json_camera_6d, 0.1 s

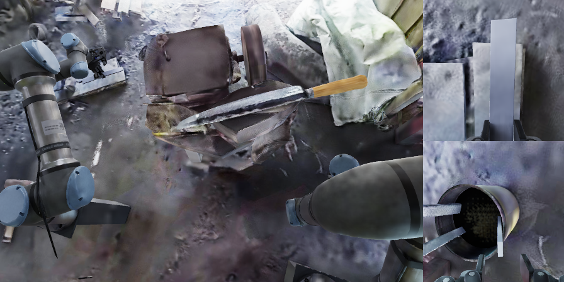R 505 135 1079, 46 20 86, -89 9 45, 42. L -587 -360 1602, 12 26 96, 26 92 -29, 28. Camera 1431, -14 -26 -96
{"right": {"position": [0.505, 0.135, 1.079], "rotation": [-0.014, 0.975, -0.224, -0.886, 0.091, 0.455], "gripper": 0.042}, "left": {"position": [-0.587, -0.360, 1.602], "rotation": [0.958, -0.284, -0.043, 0.260, 0.922, -0.285], "gripper": 0.028}}

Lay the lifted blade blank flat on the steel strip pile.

{"right": {"position": [0.511, 0.138, 1.089], "rotation": [-0.019, 0.966, -0.258, -0.894, 0.099, 0.437], "gripper": 0.042}, "left": {"position": [-0.595, -0.354, 1.617], "rotation": [0.958, -0.284, -0.043, 0.261, 0.922, -0.285], "gripper": 0.000}}
